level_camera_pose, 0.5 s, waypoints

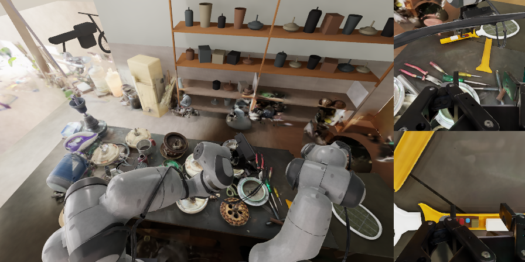R 724 1034 580, -3 100 -2, -60 0 80, 62. L 274 714 481, 80 57 20, 24 0 -97, 61. Camera 1111, 0 71 71, 100 0 0
R681758395497600498440500580062 L569678370580557520524500403061

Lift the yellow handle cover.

R681758387499600498406499534062
